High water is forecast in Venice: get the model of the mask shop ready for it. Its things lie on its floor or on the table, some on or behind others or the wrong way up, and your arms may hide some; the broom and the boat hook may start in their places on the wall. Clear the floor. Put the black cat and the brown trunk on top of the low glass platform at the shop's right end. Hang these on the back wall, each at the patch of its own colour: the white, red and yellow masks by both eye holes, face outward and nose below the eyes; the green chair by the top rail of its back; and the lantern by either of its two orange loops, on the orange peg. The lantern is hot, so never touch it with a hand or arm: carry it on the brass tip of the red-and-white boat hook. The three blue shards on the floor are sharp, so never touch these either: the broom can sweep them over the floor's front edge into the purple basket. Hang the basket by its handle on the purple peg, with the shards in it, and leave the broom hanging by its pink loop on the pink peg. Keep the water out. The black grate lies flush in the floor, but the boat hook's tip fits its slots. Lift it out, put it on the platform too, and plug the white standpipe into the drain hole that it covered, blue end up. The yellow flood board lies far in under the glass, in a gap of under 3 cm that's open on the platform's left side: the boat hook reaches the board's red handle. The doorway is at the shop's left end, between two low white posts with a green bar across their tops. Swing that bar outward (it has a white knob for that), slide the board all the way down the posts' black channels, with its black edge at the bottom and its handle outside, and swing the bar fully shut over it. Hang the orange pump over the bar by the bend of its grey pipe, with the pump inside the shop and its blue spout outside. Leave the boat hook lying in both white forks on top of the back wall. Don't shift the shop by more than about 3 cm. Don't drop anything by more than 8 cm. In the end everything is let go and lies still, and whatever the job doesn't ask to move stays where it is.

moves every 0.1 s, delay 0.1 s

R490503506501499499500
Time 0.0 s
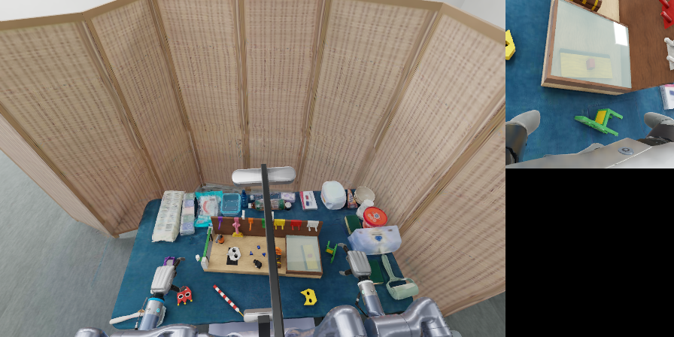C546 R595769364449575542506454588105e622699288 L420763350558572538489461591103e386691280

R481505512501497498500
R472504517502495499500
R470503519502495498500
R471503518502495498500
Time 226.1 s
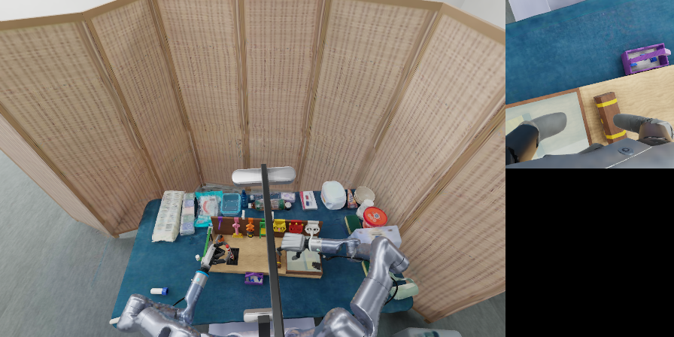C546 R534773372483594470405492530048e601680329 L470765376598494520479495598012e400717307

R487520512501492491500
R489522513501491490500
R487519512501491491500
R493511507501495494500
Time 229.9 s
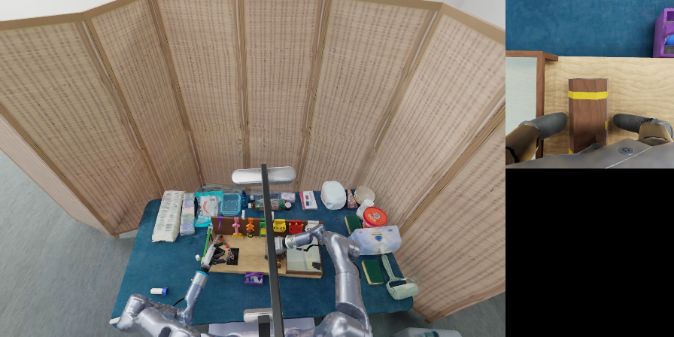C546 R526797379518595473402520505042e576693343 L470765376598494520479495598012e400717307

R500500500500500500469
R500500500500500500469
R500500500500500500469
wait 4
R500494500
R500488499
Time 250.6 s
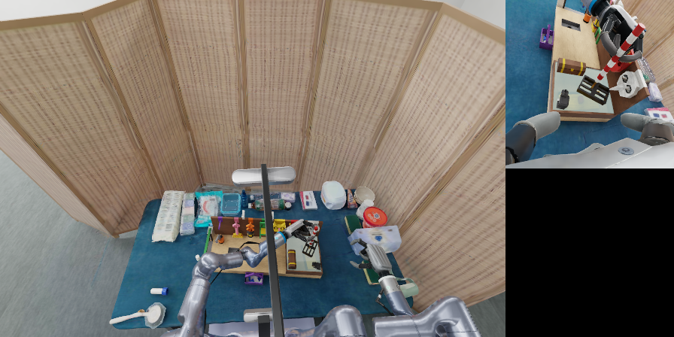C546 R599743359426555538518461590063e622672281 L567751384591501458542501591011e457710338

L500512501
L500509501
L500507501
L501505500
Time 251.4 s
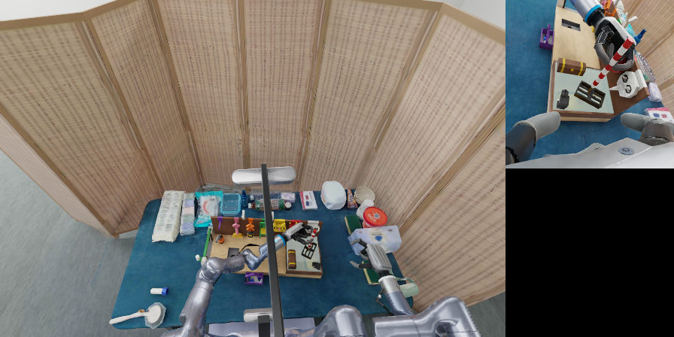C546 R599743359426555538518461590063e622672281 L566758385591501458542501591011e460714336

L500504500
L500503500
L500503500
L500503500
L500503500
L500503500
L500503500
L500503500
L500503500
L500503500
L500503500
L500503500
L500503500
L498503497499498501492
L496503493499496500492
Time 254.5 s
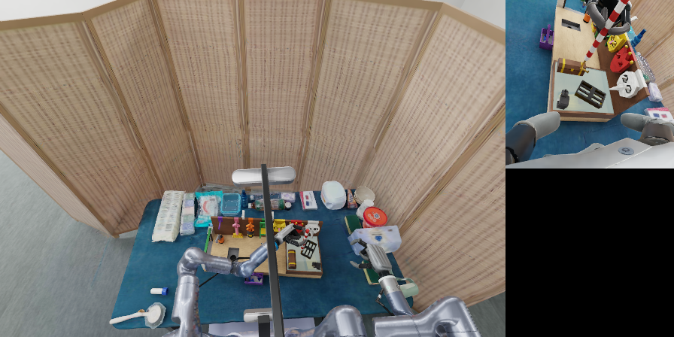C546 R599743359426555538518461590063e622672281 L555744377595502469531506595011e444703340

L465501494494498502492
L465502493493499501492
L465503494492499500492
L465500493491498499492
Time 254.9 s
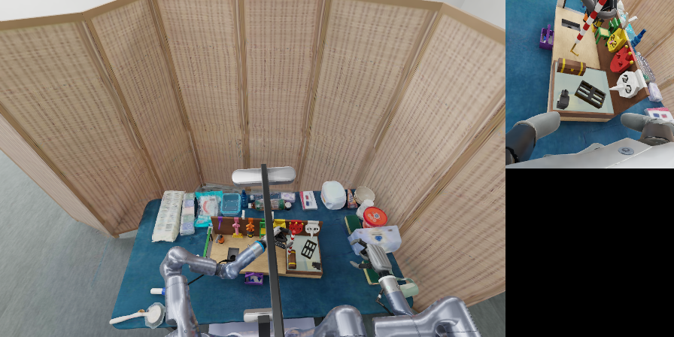C546 R599743359426555538518461590063e622672281 L539746375596501472528516595011e430697338

L465498492489498499492
L478498494493499499492
L483498496495499499492
L482496495495500498492
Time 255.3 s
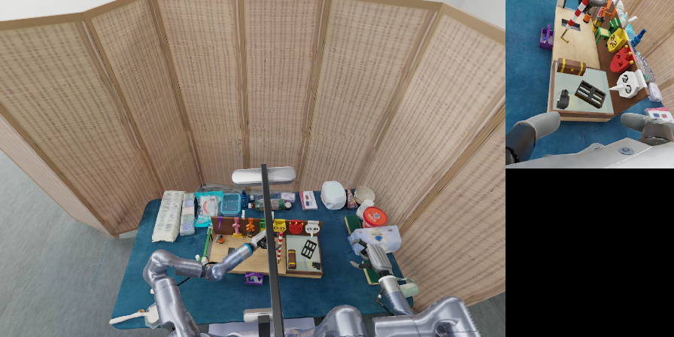C546 R599743359426555538518461590063e622673281 L527746373597496475525526593011e419694334

R493501505503499496500 L488497498
R486502510505499493500 L497498499
R477501514508499491500 L501498498
R474502516510500488500 L501498498
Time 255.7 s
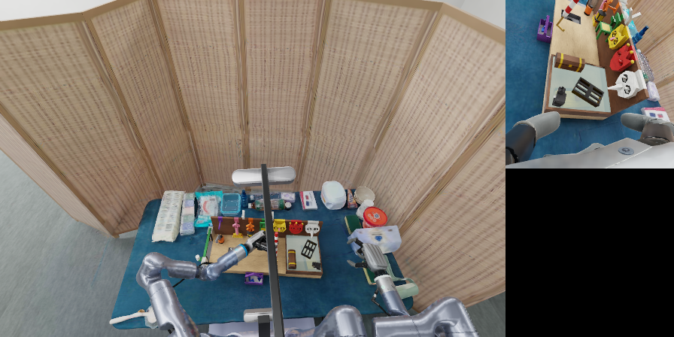C546 R596744362431560540513455588063e622676282 L523745372597494475525529592011e415693332

R471502515511499487500 L501498499
R470502514511498487500 L501498499
R468502511511498487500
R468502509511498487500
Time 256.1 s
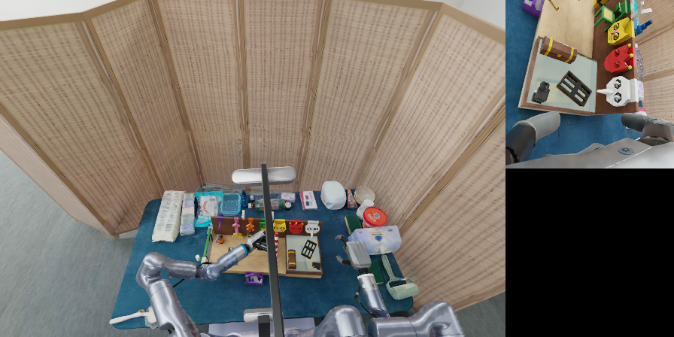C546 R585746367445567550500440580063e623690283 L523745372597494475526529592011e415693332

R468502507511497487500
R469503506511496486500
R468504504511496486496
R468505502511496485500
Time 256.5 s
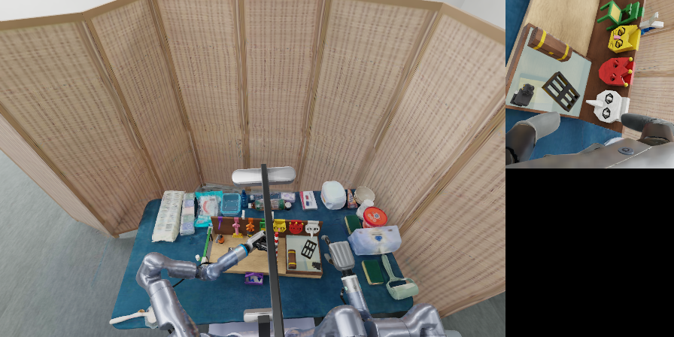C546 R573748369458569559482430569063e621705285 L523745372597494475526529592011e415693332

R469506500511495486492
R469506500511495486494
R470507499511495485492
R469507497511495486494
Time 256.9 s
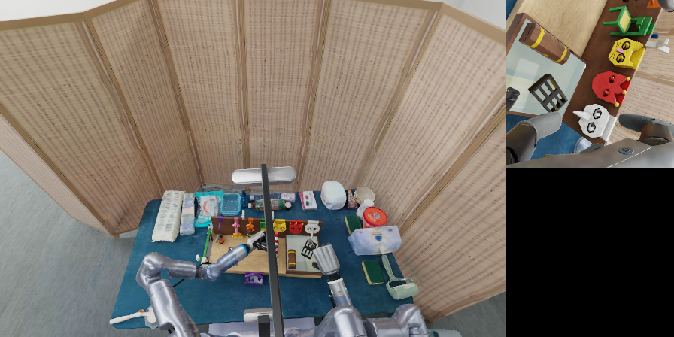C546 R561750369469566569462425555057e616716288 L523745372597494475526529592011e415693332

R471508496512495486492
R471508495512494486495
R473509495512494486493
R473509494512493486495
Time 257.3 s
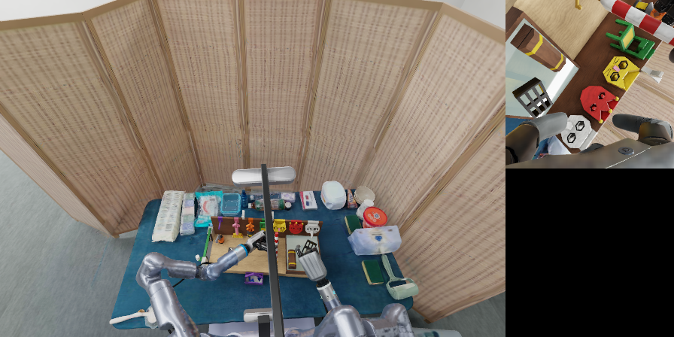C546 R549754367477558578443427538045e611725291 L523745372597494475526529592011e415693332

R475509493512493486494
R476509493512494486495
R477509493512494486495
R477509492512493487500
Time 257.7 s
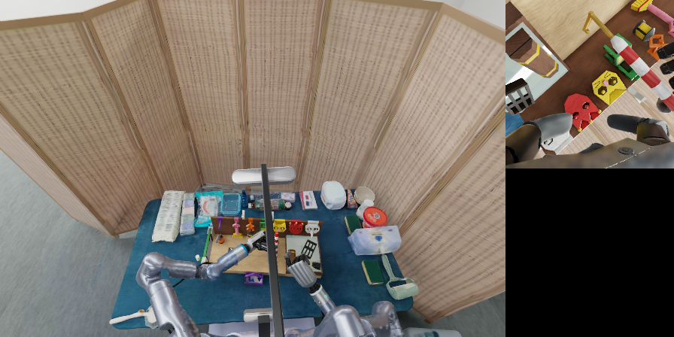C546 R540757364481547586426435519035e605731294 L523745372597494475526529592011e415693332

R479509492513493487500
R481510492513493487500
R483510492513493487500
R483509492513493487500
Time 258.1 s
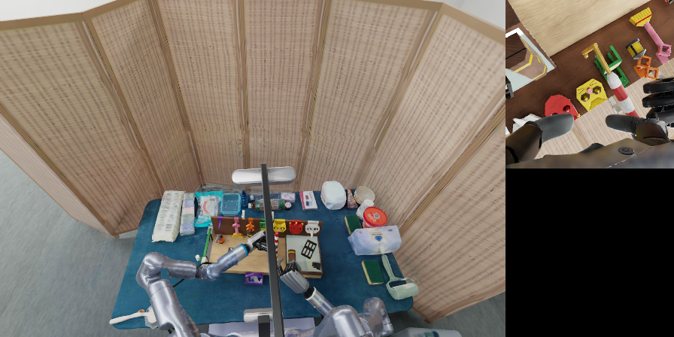C546 R533761362481536591415447503032e601734297 L523745372597494475526529592011e415693332

R485508493513493488500
R487508495513493488500
R492505497508496493500
R493503499508496493500
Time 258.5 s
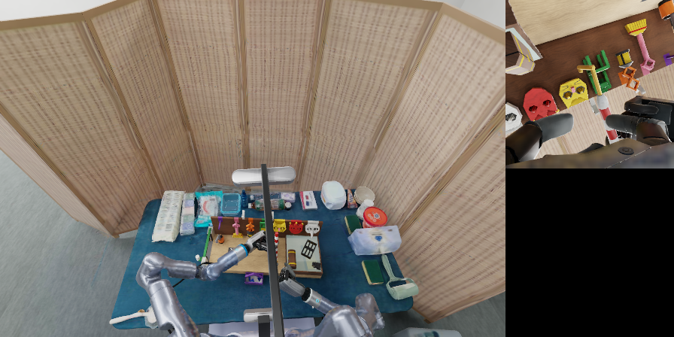C546 R527765359477520595408465485032e596736302 L523745372597494475526529592011e415693332

R492503499512495490500
R495502500508496493500
R496500502506497494500
R496498504509496493500
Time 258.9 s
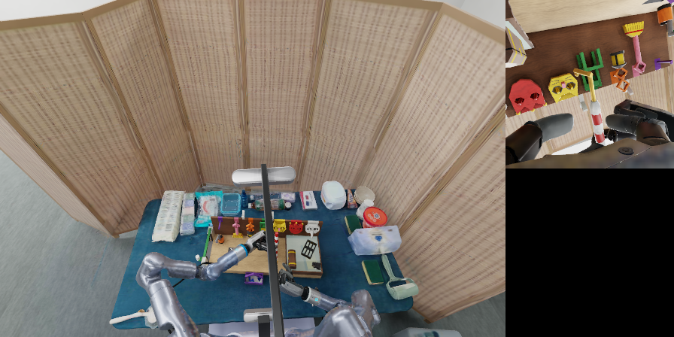C546 R525766359473510596406477476032e594736305 L523745372597494475526529592011e415693332

R497500504507497494500
R498498504505498496500
R497497505504498496500
R499497506504498496500
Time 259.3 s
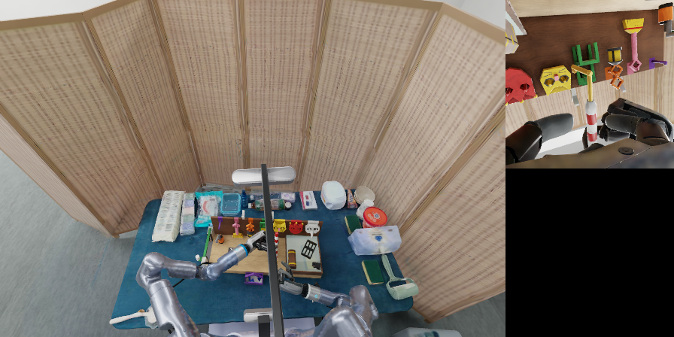C546 R524765360470504595405487471032e593735308 L523745371597494475526529592011e415693332

R499498503502499498500
hold
hold
hold
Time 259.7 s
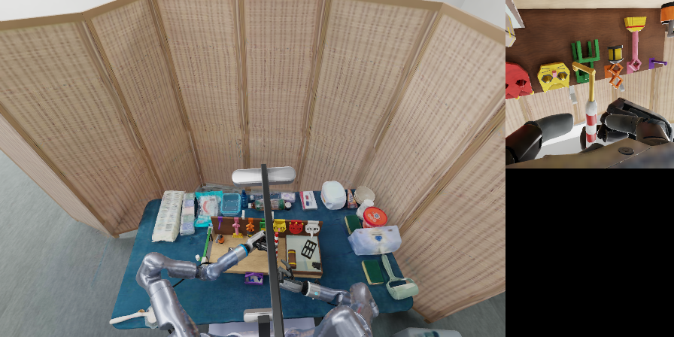C546 R524764361469502595405490470032e594734310 L523745371597494475526529592011e415693332

hold
R498496506500501500500
R497492512499502500500
R497490514
R498491513499502500500
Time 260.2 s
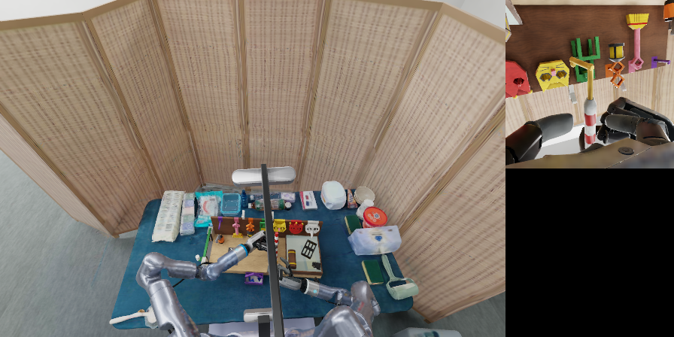C546 R523763364470503595405490471032e595732311 L523745371597494475526529592011e415693332

R498493511
R498494510
R499497506
R500499502
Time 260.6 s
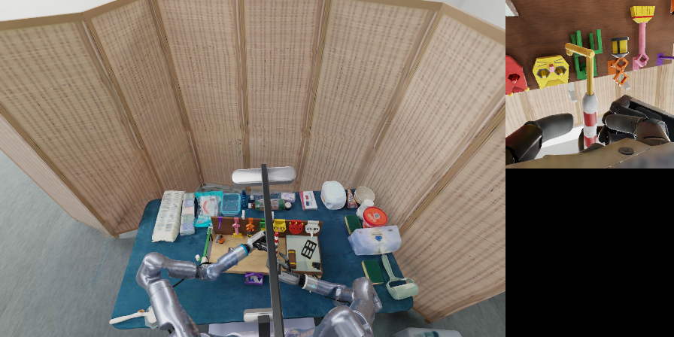C546 R522760368472503596404490472032e596730313 L523745371597494475526529592011e415693332

hold
hold
R500500500499500500471
R500500500499500500471
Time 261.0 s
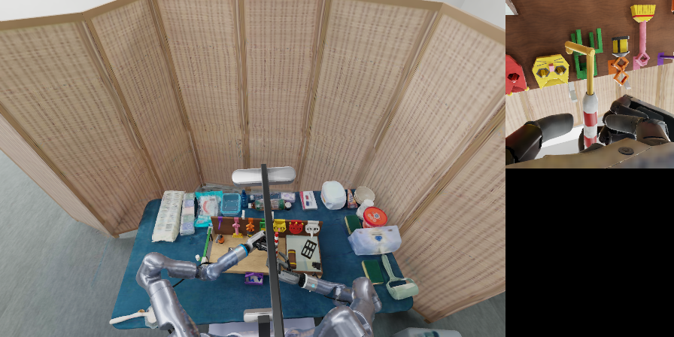C546 R522760369472503596404489473022e596730313 L523745372597494475526529592011e415693332

R500500500500500500493
R500500500500500500493
R500500500500500500493
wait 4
R501499489499499497492
R503499477499498494492
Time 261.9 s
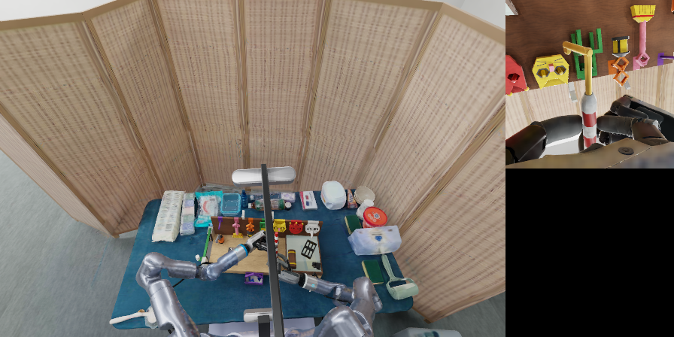C546 R522759368472504596404490473012e598728313 L523745371597494475526529592011e415693332

R501501467498495489492
R497504462497493486492 L497500506
R491509463495492484492 L497498508501497500492
R486514464494492483492 L496496512502496500492
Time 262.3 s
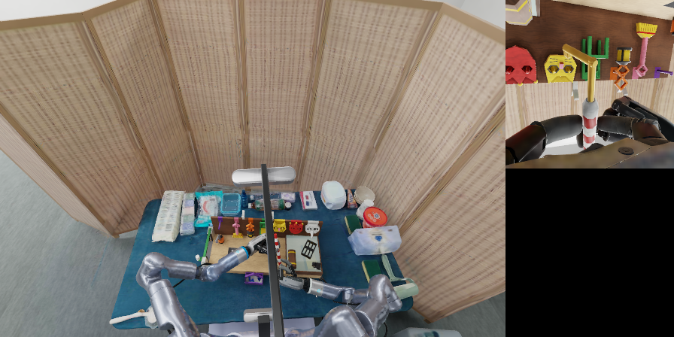C546 R525760361473511596404505473013e608717312 L524746368596494472529532590011e415693332

R483518469494491482492 L496493515503496499492
R483522474492491482492 L497490518504496498492
R489521485493495481491 L497493513504497499500
R493516498494498482491
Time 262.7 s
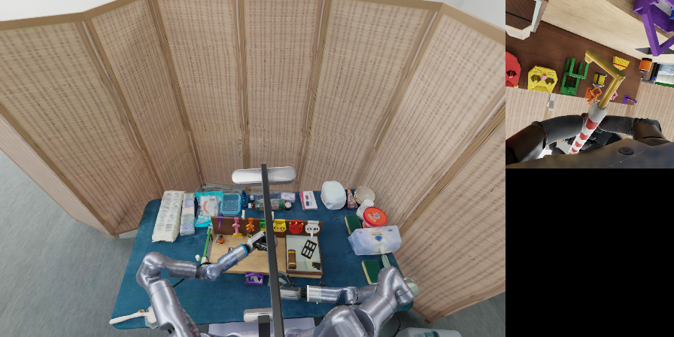C546 R520767351469527591411526462013e612705314 L523745372597494475525529592000e415693332

R493517501493498483491
R500500500500500500491 L500500500
R500500500500500500491 L500500500
R499505499498500497491
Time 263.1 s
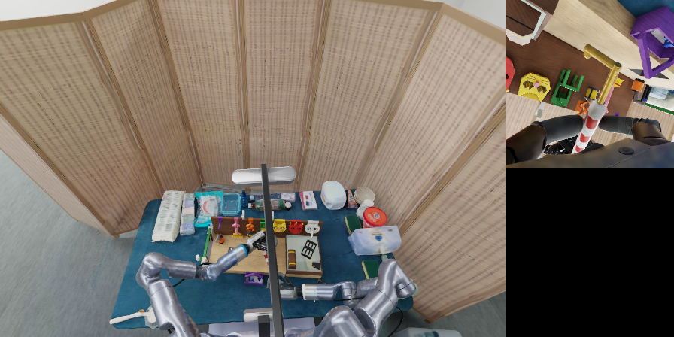C546 R518771350472535589416536459013e612699317 L523745371597494475525529592000e415693332

R498500501
hold
hold
L505503504500500500514
L510506506500500500513
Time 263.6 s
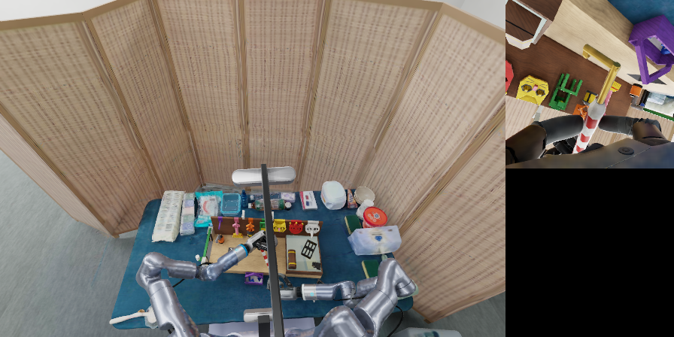C546 R518771350473537589417537459013e611699317 L523745372597494475525529592001e415693332

L510506506500500500507
L506504504
L505503504500500500515
L506503503500500500515
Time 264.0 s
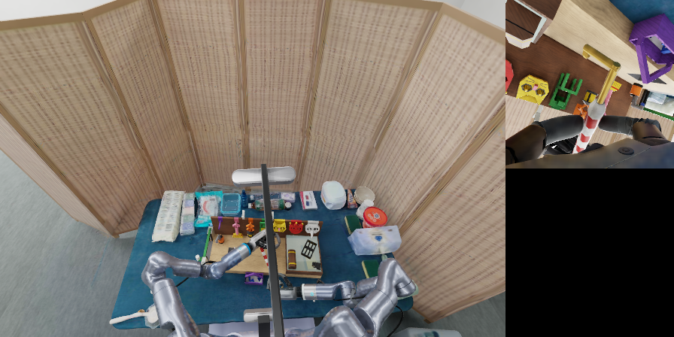C546 R518771350473537589417537459013e611699317 L526747374597494475525528592009e418695334

L506503503500500500508
L506503504
L505503504
L505503503
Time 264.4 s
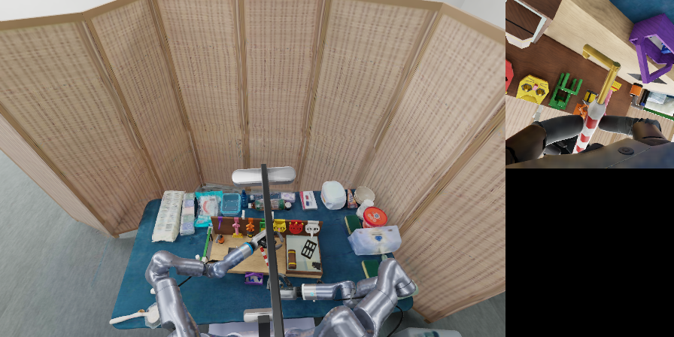C546 R518771350472537589417537459013e611699317 L529748375597494475526528592017e420696335

L503502502
hold
hold
hold
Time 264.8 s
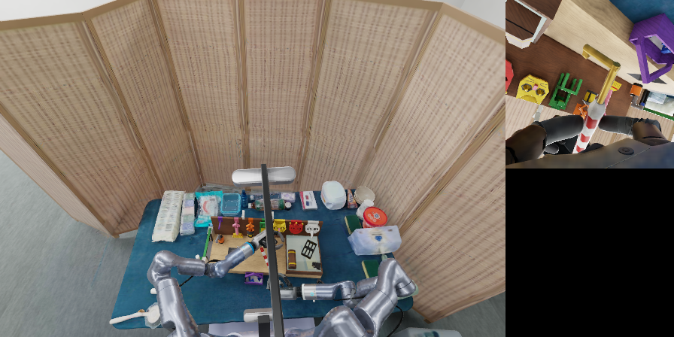C546 R518771350472537589417537459013e611698318 L530749376597494475526528592017e421697335

R495502494497498497492 L490503498502500502500
R490504487494496494492 L479507496504501505500
R485506490493495492492 L470510494505502508500
R483508495492495491492 L466511492507503509500
R485506499493496492492 L471509492506503508500
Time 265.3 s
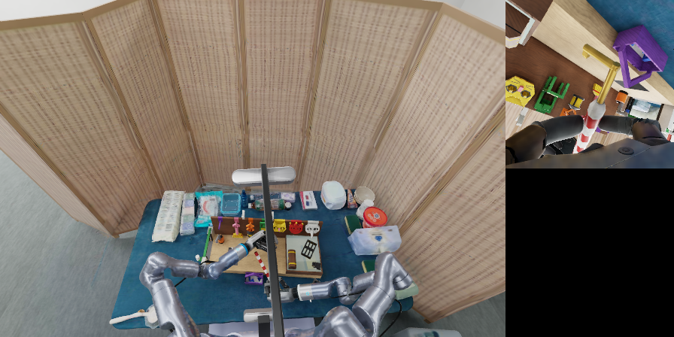C546 R513773347471546584423541451013e608694323 L521751374596504473525525594018e416694332

R482506502494495491492 L470507492506503509500
R478509506493494489492 L467505490508505511500
R480506505495494491492 L472505493507503509500
R482507504496494491492 L473503493507504510500
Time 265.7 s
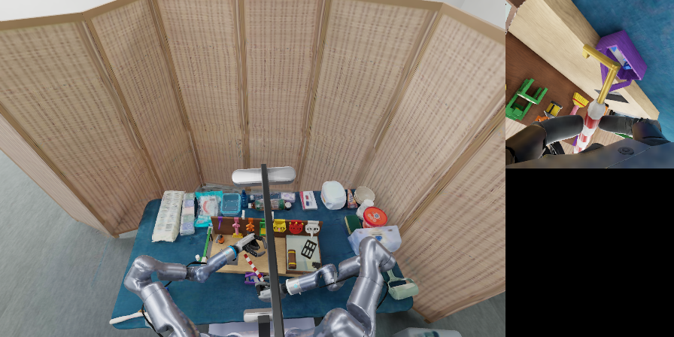C546 R505776347473558577433545442013e596687334 L509754370593520469527519594018e409688327

R480510503494495489492 L469501490509505512500
R486505502497496493492 L477500495506503508500
R489504500498497495492 L479499494505503509500
R488506498496498494492 L473499492508506513500
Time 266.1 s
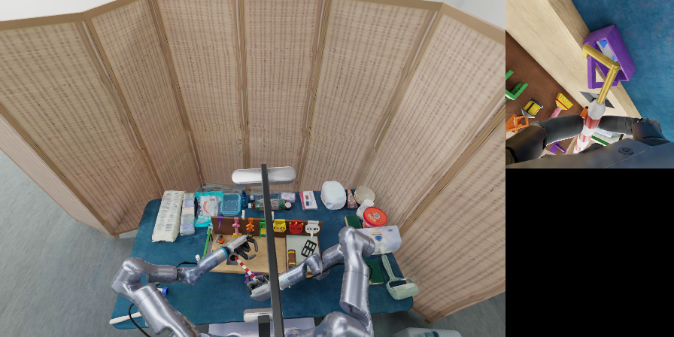C546 R498777348475565572442549435013e582680341 L499755368588534467529515594018e405682323

R490503499499498497492 L469497494509507514505
R498502500 L470498495509507514505
R502502500 L472499497510507514500
L474500498509508514500
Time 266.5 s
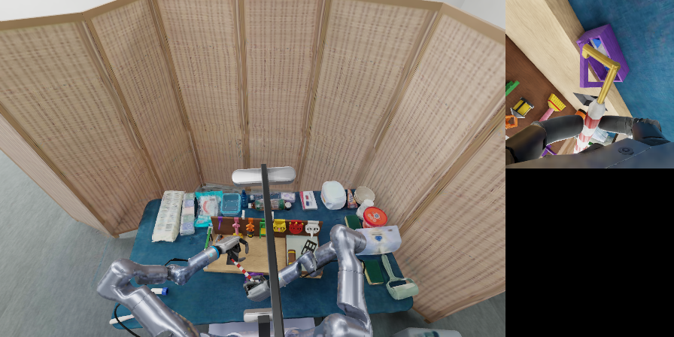C546 R495779348476567570446550433013e576678343 L488754365576554465536510593019e403671318

L476502500508508514500
L477503503509508514500
L479505506509508514500
L480507507509509514500
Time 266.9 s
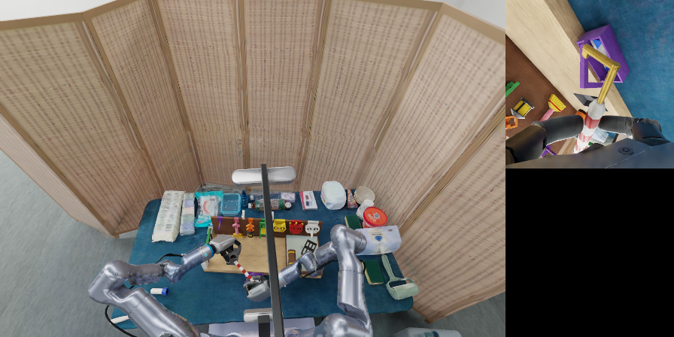C546 R496779348477568570445550433013e576678343 L477755365556575465546507588019e403663313

L483511508508509514500
L485514510508509514500
L491518510508509513500
L495519508507508511500
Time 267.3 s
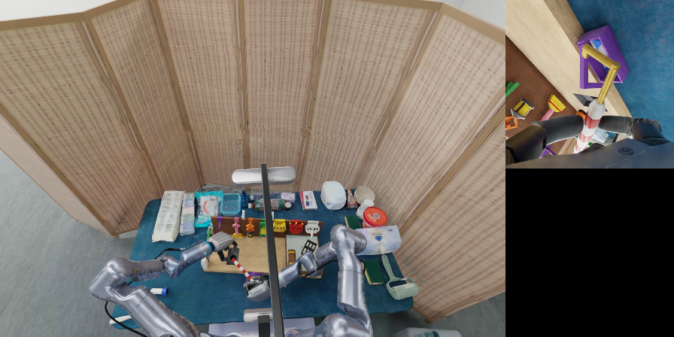C546 R496779347477568570445550433013e576678343 L471760368534588468557507582019e405661315

L498513504504505506500
L500511501503504505500
L502511501503504506500
L504510499502504505500
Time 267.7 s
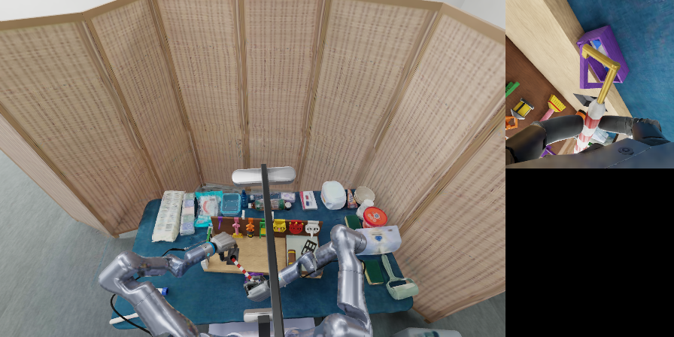C546 R496779347477568570445550433013e576678343 L470766370521594472563509577020e409663320

L503507498502503504500
L503506497502502503500
L505505495
L505504494500502502500
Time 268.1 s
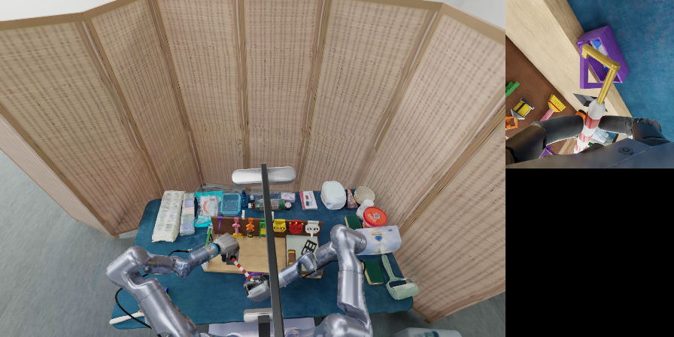C546 R496779347477568570445550433013e576678343 L471769370515596475565510575020e413663323

L505504494501502502500
L504503495501502502500
L502503496
hold
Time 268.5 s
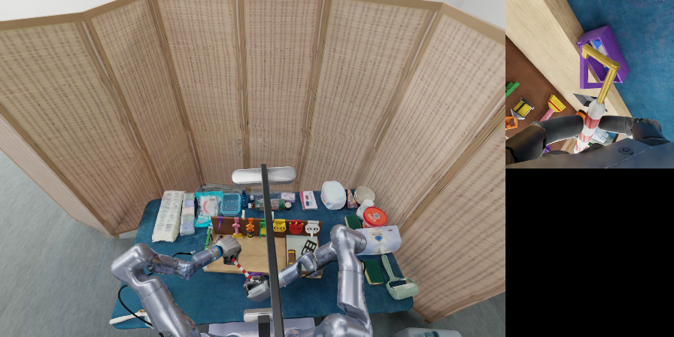C546 R496779347477568570445550433013e576678343 L472770369511596475567511574020e415663325

hold
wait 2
L504502495500500499500
L508504491
L508504491500500499500
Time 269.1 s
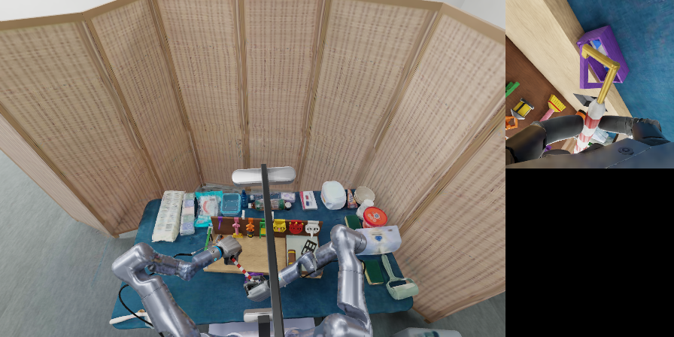C546 R496779347477568570445550433013e576678343 L473771368512596476567511574020e416663326

L506503493
L505503493
L506503493500500499500
L504502495
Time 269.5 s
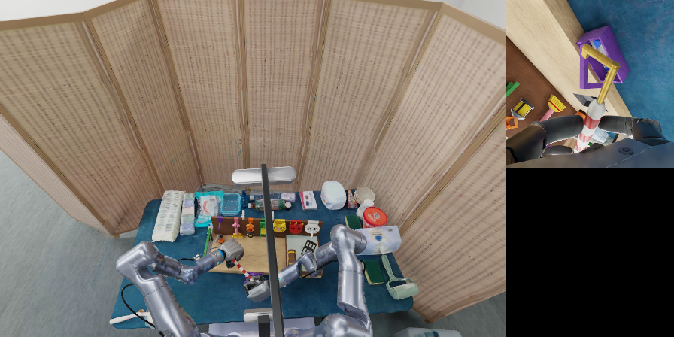C546 R496779347477568570445550433013e576678343 L476772365512596476567510574020e418664328

L503502495
L504503495
L505503494
L503502496
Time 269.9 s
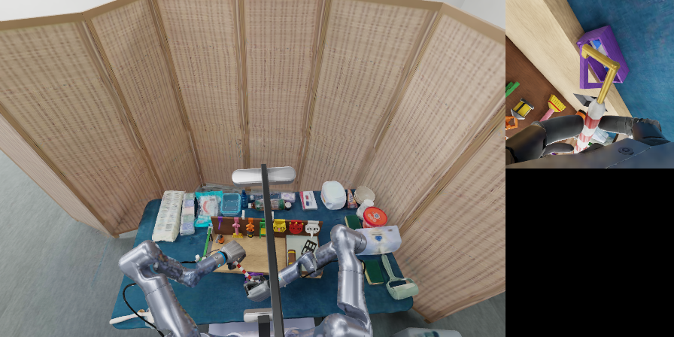C546 R496779347477568570445550433013e576678343 L478773363513596476567509574020e419666329

L501501498
hold
hold
L500500499500500500476
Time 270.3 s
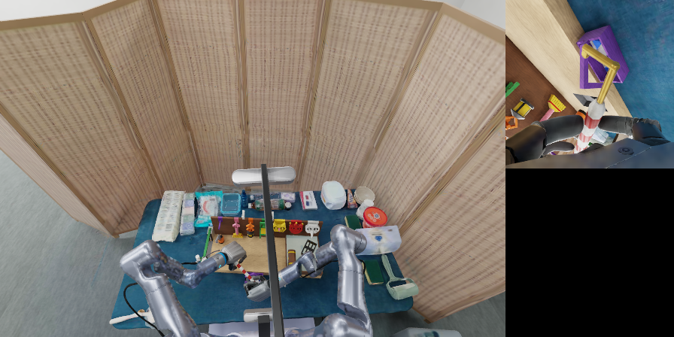C546 R496779347477568570445550433013e576678343 L478773363513596476567509574020e419666329

L500500500500500500476
L500500500500500499491
L500500500500500499491
L500500500500500500491
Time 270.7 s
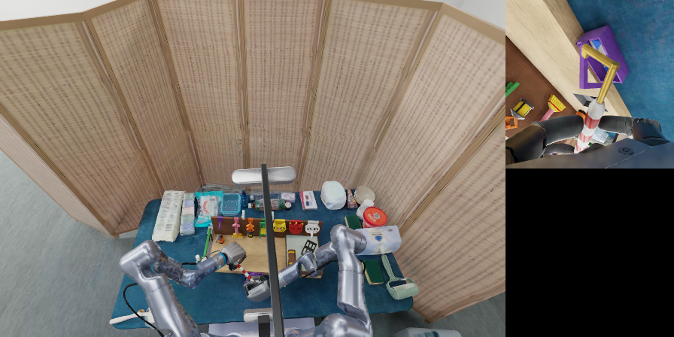C546 R496779347477568570445550433013e576678343 L478773363513596476567509574013e419666329

hold
hold
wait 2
R500500501500500500515
R500500501500500500515
